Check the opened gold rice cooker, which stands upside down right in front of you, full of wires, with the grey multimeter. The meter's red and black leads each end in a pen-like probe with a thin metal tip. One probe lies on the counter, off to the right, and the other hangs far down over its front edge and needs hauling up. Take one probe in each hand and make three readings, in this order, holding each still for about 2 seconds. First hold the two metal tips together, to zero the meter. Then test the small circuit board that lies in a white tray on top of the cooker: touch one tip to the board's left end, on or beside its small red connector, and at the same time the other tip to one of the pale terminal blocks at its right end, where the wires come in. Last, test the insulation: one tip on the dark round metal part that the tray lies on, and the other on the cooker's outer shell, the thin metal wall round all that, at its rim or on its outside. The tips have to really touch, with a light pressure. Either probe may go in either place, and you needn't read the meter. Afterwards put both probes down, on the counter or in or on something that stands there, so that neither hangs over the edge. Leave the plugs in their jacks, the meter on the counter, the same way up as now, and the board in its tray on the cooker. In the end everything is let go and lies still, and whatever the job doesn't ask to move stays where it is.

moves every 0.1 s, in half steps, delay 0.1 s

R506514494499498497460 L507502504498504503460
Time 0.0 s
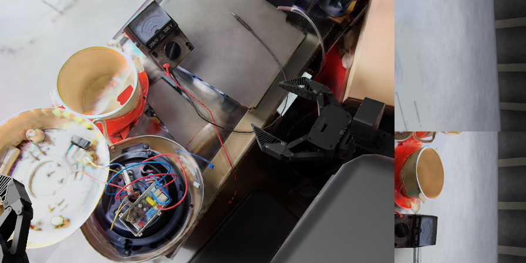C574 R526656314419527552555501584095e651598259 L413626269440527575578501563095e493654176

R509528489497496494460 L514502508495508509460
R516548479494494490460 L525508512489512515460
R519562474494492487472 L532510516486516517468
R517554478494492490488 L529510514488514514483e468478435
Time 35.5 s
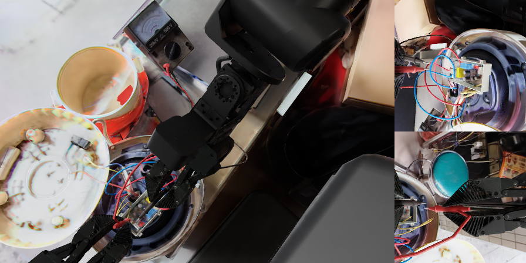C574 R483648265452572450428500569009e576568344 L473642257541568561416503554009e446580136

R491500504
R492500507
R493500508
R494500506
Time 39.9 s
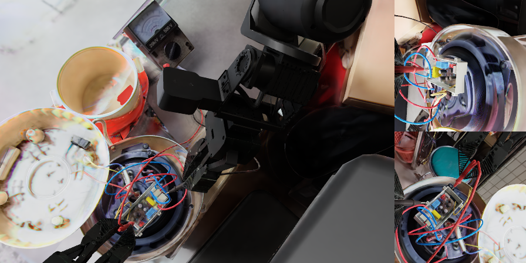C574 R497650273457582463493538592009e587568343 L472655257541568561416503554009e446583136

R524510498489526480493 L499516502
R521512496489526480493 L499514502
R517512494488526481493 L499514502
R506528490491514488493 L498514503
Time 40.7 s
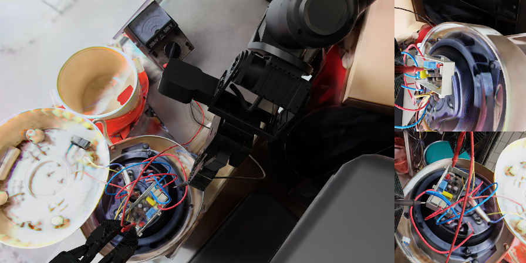C574 R498657275462586466523544587009e586571344 L473660256541568561416503554009e445585137

R492520482 L498506503
R496516484 L498506503
R500510484 L501504503
R499510486 L499504502
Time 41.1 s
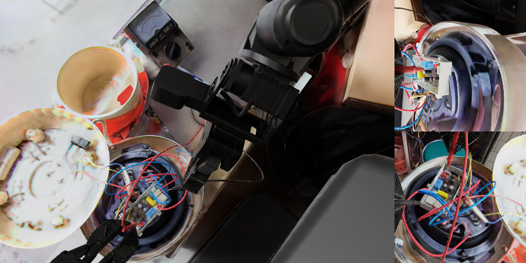C574 R495660274462586466523544587009e582572344 L473662256541568560416503554009e445585138

R497510485 L498504503
R497512485 L498504503
R497512485 L498504503
R501506487
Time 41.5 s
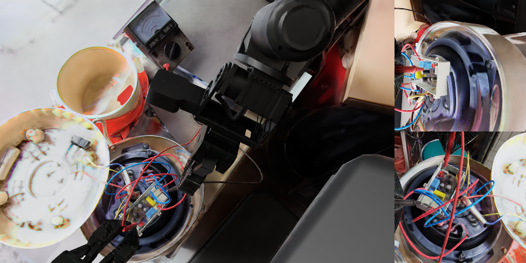C574 R494662273462586466523544587009e580572344 L473662257541568560416503554009e445585138

R505502487
R505500487
R505500487
R505500487
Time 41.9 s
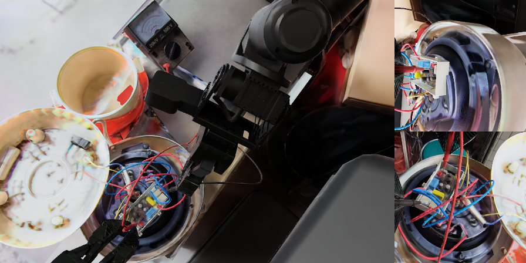C574 R493663273462586466523544587009e579573344 L473663257541568561416503554009e445585138

R504500489
R505500491
R503500495
R502502497
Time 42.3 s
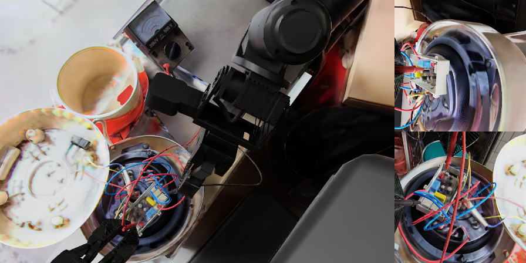C574 R494663272462586465523545586009e578573344 L472663257541568561416503554009e445585138

hold
hold
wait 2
R498504499 L500506500
R496506495 L500512500
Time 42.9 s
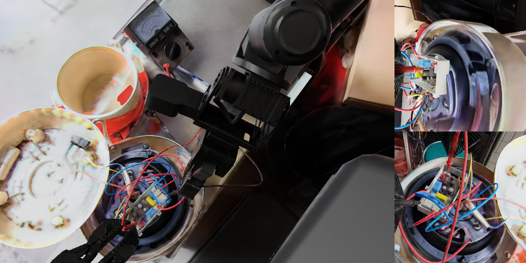C574 R494663272463586465523545586009e578573344 L472663257541568561416502554009e445586138

R498506496 L501510498
R498506499 L501508498
R499506502 L500508500
R499506502 L501510498
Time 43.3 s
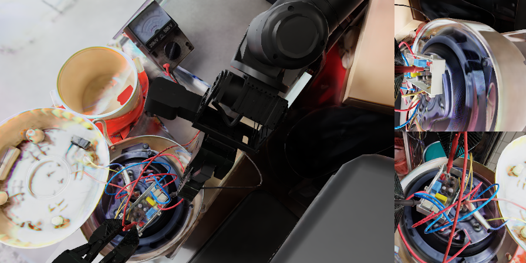C574 R494664271463586465523545586009e577573344 L472665257541568561416502554009e444586139

R499506502 L501510498
R499506502 L501506498
R500504500 L501504498
R502504501 L501504498
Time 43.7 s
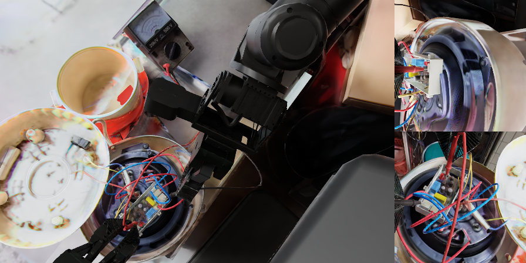C574 R493664271462586465522546586009e577574344 L472665257541568561416502554009e444586139

R502504501 L499504497
R503504502 L499504497
R503504502 L499504497
R502504501 L499504497
L499504497
L499504497
L499504497
L501504498
L501504498
L499504497
L499504497
L499504497
R501504503 L501504498
L501504498
L499504497
L499504497
L499504497
L501504498
L501504498
L499504497
L499504497
L499504497
L499504497
L499504497
L499504497
L499504497
L501504498
L501504498
L499504497
L499504497
R510490503 L499496497
R518478506 L499488497
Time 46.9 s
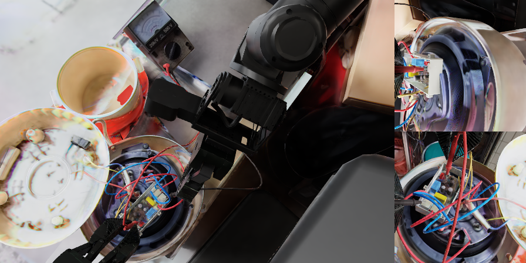C574 R493665271463586465523545586009e578574344 L472666257541568561416502554009e444586139

R534460506499498502493 L501474498
R540446507 L499460502
R541468496509492517493 L503458499
R541494482516484528493 L505464491
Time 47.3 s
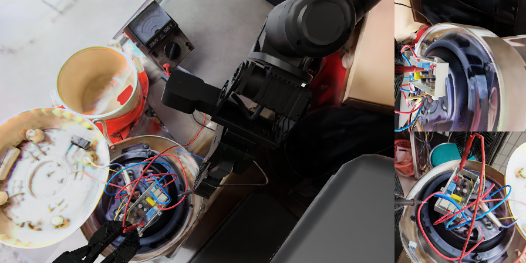C574 R501659272462586465520544587009e587572344 L473662256541568560416504554009e445585137

R553512464514482524493 L513478482
R553518464514482524493 L517490478
R547526462513482526493 L521502475
R542532464512484523493 L520510477
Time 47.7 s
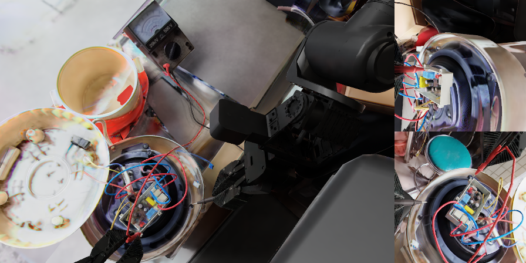C574 R510662267449581471499533594009e599578342 L475660252541569560416503554009e448582133

R531544467510484522493 L511522488
R519552472512482523493 L506530497
R515562474511482520493 L503532502
R512560475511484518493 L502528504
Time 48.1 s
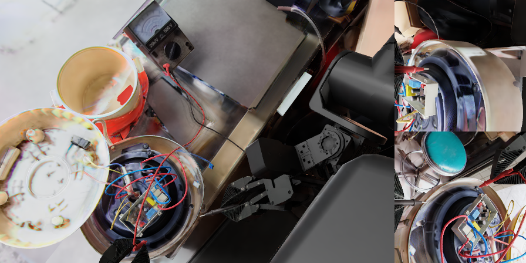C574 R513671263437573473481519596009e605586339 L477665249541569560416503554009e450582132

R511542481506488510493 L502516504
R504532486503490506493 L502508504
R490528494506492510493 L501504505
R492528493504494509493 L501502505
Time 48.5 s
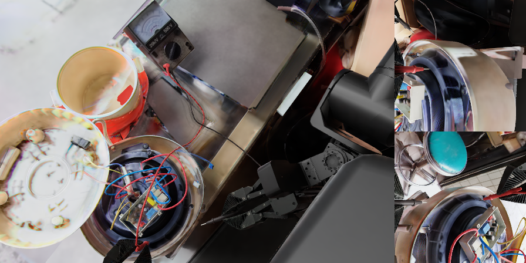C574 R513680261433568472471510595009e601592340 L477670248541569560416503554009e449584133

R497518494501496505493 L500500507
R492510498 L500498507
R485502503 L501498505
R481500505 L501498505
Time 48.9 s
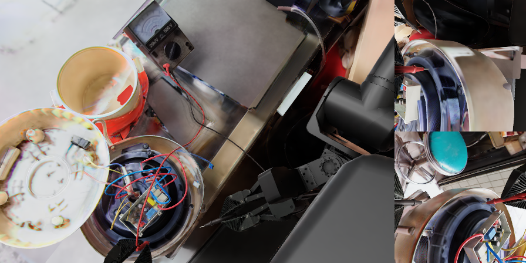C574 R513684260432568471469509595009e599594340 L477671248541569560416503554008e448584134

R482498503 L501498505
R482496503 L499498506
R484494504 L499500506
R486494504 L499500506
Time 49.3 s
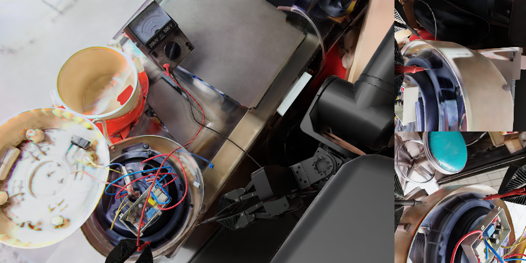C574 R511685261432568471469509595009e597595340 L478672248541568560416504554009e448585134

R489492503 L497498505
R492492502 L494496506
R492492502 L494496506
R492494502 L494496506
R493494500 L494496506
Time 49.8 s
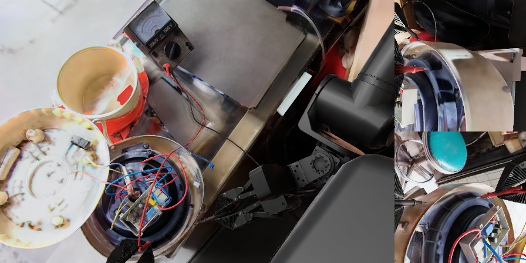C574 R510684261432567471469509595009e596595340 L478672248542568560416504554009e448585134

R495496501 L494498506
R495496501 L494498506
R495496501 L494496506
R496498502 L493496508
R496498502 L493496508
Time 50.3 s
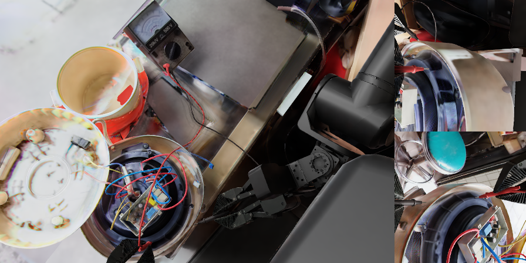C574 R510684261432567471469509594009e596595340 L478672248542568560416504554009e448585134

R496498502 L494496506
R496498502 L494496506
R497498501 L493498508
L494498506
L494496506
R496498502 L493496505
L493498505
L493498508
L493496505
L493496505
L493496505
L493496505
L493496505
L493496505
L493496505
L492496507
L492496507
L493496505
L493496505
L493498505
L494498506
L494498506
L493498505
L493498505
L494498506
L495498504
L494498503
L493498505
L494498506
L495498504
L494498503
L494498503
L495498504
L495498504
L494498503
R496500502 L494498503
R496500502 L495498504
R496500502 L495498504
R498500503 L494498503
R498500503 L494498503
R498500503 L495498504
R498500503 L495498504
R498500503 L494498503
R498500503 L494498503
R498500503 L495498504
R498500503 L494498503
R498500503 L494498503
R498502503 L495498504
R498502503 L494498503
R498500503 L494498503
R498500503 L495498504
R498502503 L494498503
R498502503 L494498503
R515494511502502501493 L494474503500502507492
R533488519502504501493 L492452502499506513492
R549488531502508501493 L498430503499508513492
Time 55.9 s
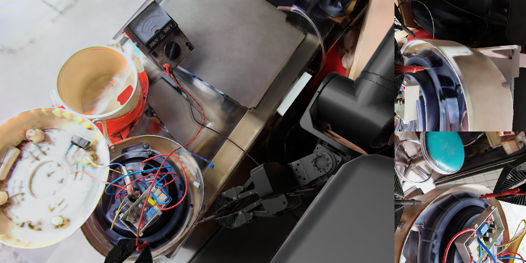C574 R511682262431566471468508595009e600593339 L477670249540570559416501555009e448584134

R558492536501510498493 L503422502499510513492
R563494534499510495493 L502420501500510516492
R541498521499506497493 L502448504500508512492
R522506534500514500493 L495450509500508512492
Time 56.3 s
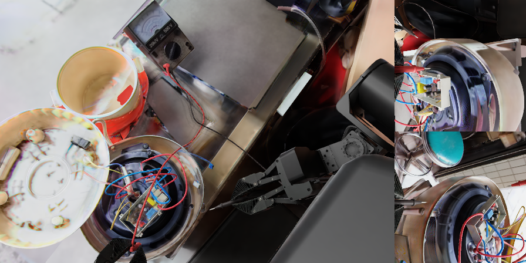C574 R520679270428565477474505596009e621587331 L476656249535575556420493559009e449580132

R521510544500518500493 L488438509498510515493
R526516554500520500493 L482424515500512521493
R520514530498512499493 L493452512500508512493
R515520534499512497493 L495470513501510514493
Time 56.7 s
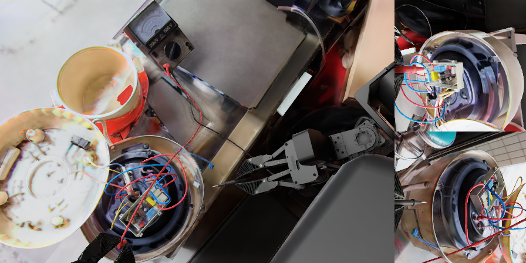C574 R521679279424563485484503599009e629585325 L472646250530579553423487563009e447579135

R508520551500516500493 L491478508496514519493
R509522556500516500493 L490474513497514521493
R509522556500516500493 L489476515497514521493
R507524560499518502493 L487478515496516523493
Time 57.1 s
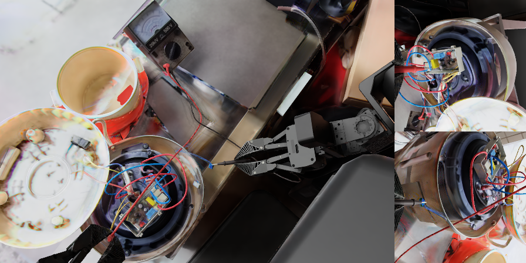C574 R520681290421561494494502600009e630585324 L469641252522584549430478568009e443579141

R507524555500518500493 L487480515495514520493
R508526553500516500493 L486480517496514519493
R505522556499516502493 L480482519497514521493
R508526553500514500493 L482486515495512520493
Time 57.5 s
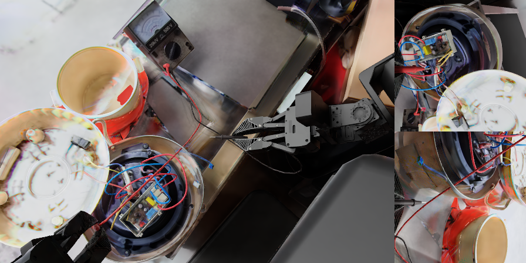C574 R520683304419558506508501600009e629585325 L463637256512588545441470575009e437579149

R508524551502514501493 L482490515493514519493
R509526556502518501493 L478492518494514522493
R511528548498514499493 L482496515495512520493
R514530547498514499493 L483500513493514519493
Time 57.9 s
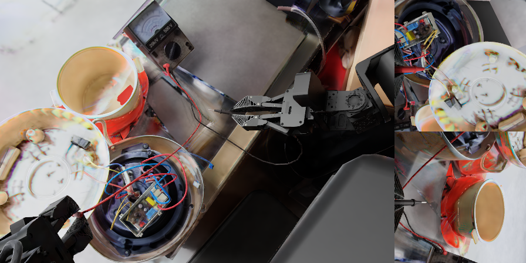C574 R519686318418555518521499598009e624587329 L457635260501591542453463580009e433578157

R514530556499516502493 L479502516492514521493
R512532546500514500493 L482504515493512519493
R516532548501512498493 L483508513493512519493
R514530552500512500493 L479510513492514521493
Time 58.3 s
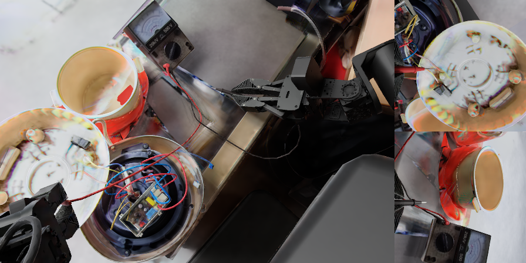C574 R520689332420552529533499594009e619588332 L451634264490591540465459584009e431575164

R515528550500512500493 L481512512492512518493e497460526
R516530548498510499493 L480516514492512521493e498454531
R519532555498510499493 L474514517492514526493
R517530551500508500493 L480518511492512521493
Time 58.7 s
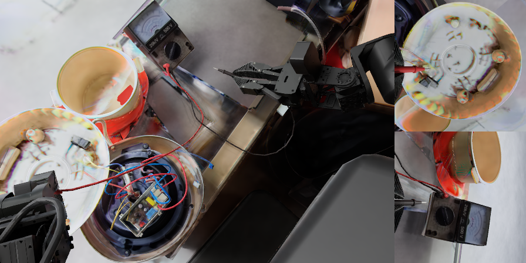C574 R521692345421549537542499591009e615591334 L446636268478590538479457588009e430568170

R518530549500508500493 L480524511493512519493
R520532553500510500493 L475526516493514524493
R521530547499510497493 L475524511492512521493
R521532547499508497493 L476528509492510521493
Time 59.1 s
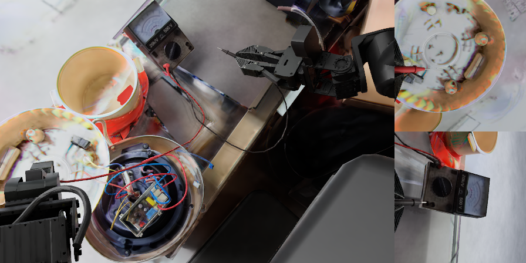C574 R523695358424547544550499587009e611594336 L441640273468587538494458590009e431560178

R522530554500510500493 L476534514491512523493e515450571
R522532550500510500493 L479536509490512522493
R521534544498508499493 L476532509491510523493
R522534550498510499493 L477538512491510523493
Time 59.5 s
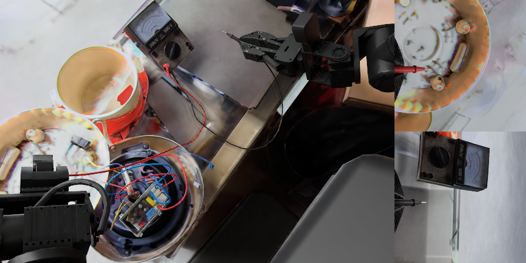C574 R527699372427545551557499582009e607598336 L435647277455581538509461592009e434551192

R521530547500508500493 L481538510492510521493
R520536546500508500493 L483540506492512521493
R522544550500512500493 L484544504490512522493e531492587
R518542541500510500493 L486542504491510520493e532498585
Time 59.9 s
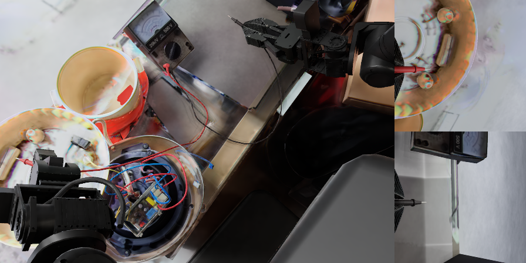C574 R529702384430542558564500577009e604602336 L431652280447575540521466592009e437549206

R516550532 L485552505493508517493
R517558535498502496493 L484570504493506512493
R514546520 L492558498494504506493
R509548508 L497554494495502504493e521526551
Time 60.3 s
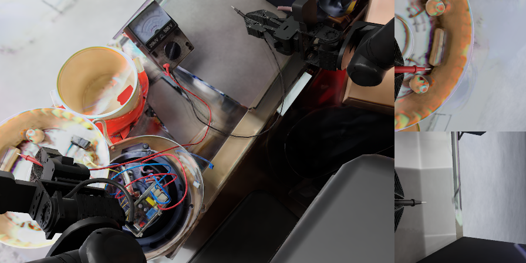C574 R531709394433541561567500574009e599610334 L427662283441569541530471591009e442554220

R511552509 L497552498496502507493e525526556
R510552503 L502548501494504506493
R510546499 L500542493
R508540498 L500534493496500502493
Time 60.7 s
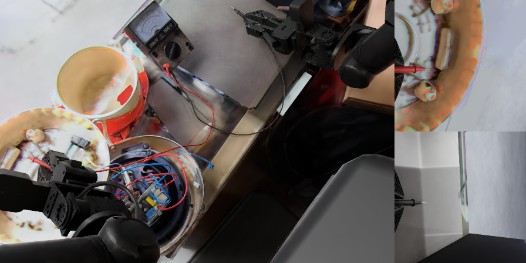C574 R532715398433541561567500574009e595616332 L426670284439568542533474591009e445559229

R509534496 L501530494e516518528
R507532495 L504528493497502501493e517514526
R507530495 L504520498
R507528492 L501522491496500502493
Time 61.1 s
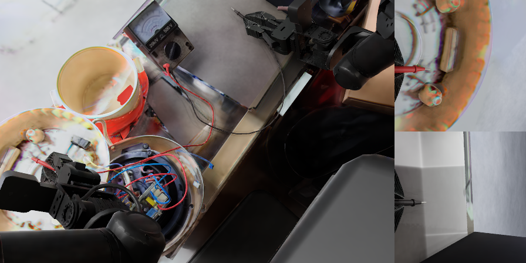C574 R532719400433541561567500574009e594621329 L426675285438566542534474590009e447563232

R507526492 L500520493
R508526493 L503522495
R507524492 L501516494
R506520490 L502512492
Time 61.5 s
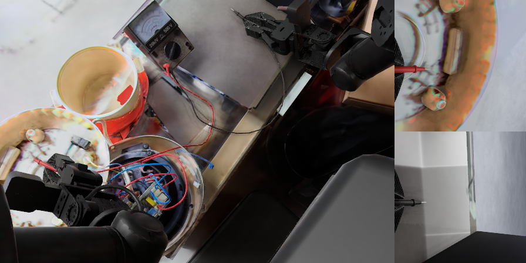C574 R533721401433541561567500574009e592623327 L425678285438566542535475591009e447566234

R506516490 L502506492
R506514490 L504504493
R506514490 L503504495
R505512491 L503506495
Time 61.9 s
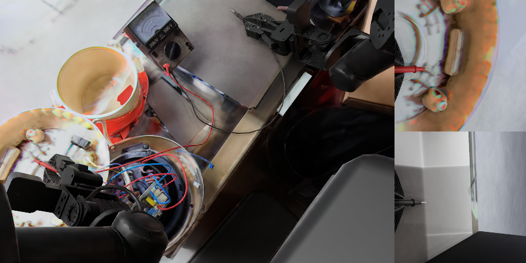C574 R533722401433542561567500574009e592624327 L425678284437566542535475591009e447567234

R503508495 L501504494
R502504497 L503504495
L502502497
hold
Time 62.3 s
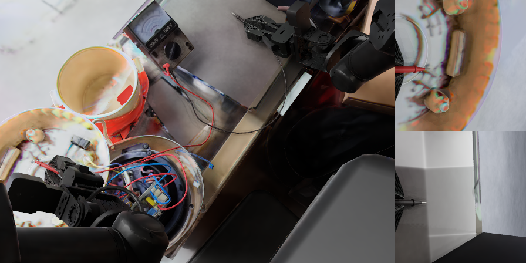C574 R533723400433543560567500574009e592625327 L425679284438566541534476591009e447567234

hold
hold
R500500500500500500527 L500500500499502502527
R500500500500500500527 L500500500499502502527
R500500500500500500522 L497500501500500500522
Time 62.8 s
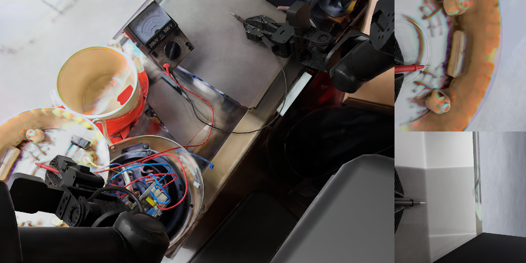C574 R533723400433543560567500574019e592625327 L426679284438566541535476591019e448567234

R500500500500500500509 L497498501500500500509
L498498499
hold
hold
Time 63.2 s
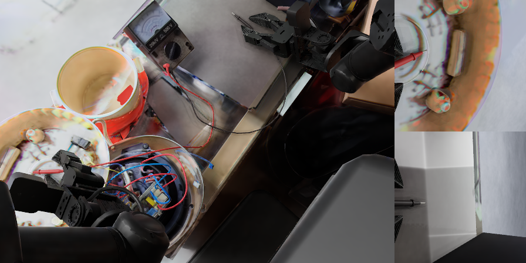C574 R533723400433543560567500574034e593624327 L426679284438566541535477591034e448566234

hold
R503484499 L501484498
R505470496 L504470498
R513444501 L508444498
R515430497 L514428496
R528418491 L524412491
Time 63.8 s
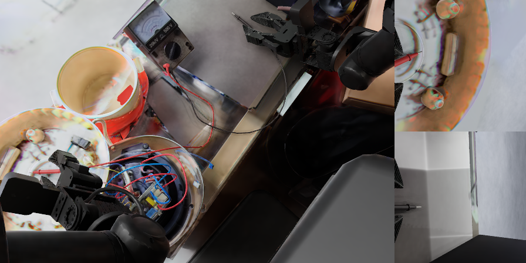C574 R534717397433544560566500575034e597616331 L427672282437567540535477591034e448559232

R538412483 L534406485
R539428485 L530422487
R530444492 L525440493
R514470496 L512468495
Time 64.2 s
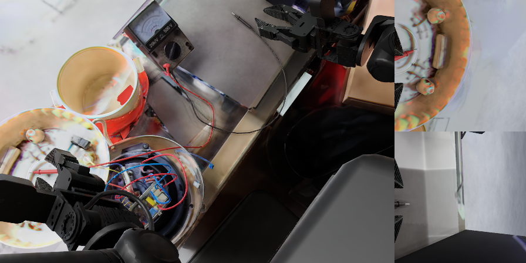C574 R541702392432543560566500575034e607602334 L433655278438567541535477591034e450546228

R507488504 L505488503
R501498503
hold
hold
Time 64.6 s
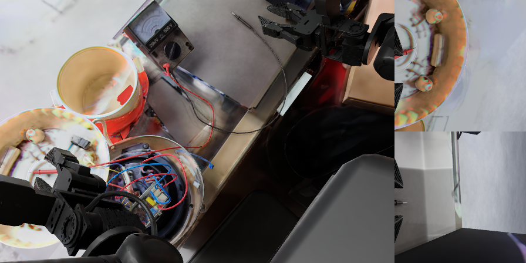C574 R542701392433543560567500574034e609600334 L433653279438566541535477591034e451544226

hold
hold
hold
hold
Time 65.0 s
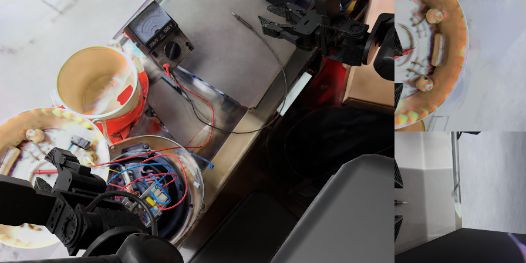C574 R542701392433543560567500574034e609600334 L433653279438566541535477591034e451544226

hold
hold
hold
hold
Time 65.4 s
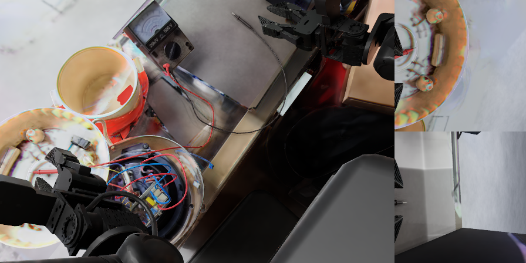C574 R542701392433543560567500574034e609600334 L433653279438566541535477591034e451544226

hold
hold
hold
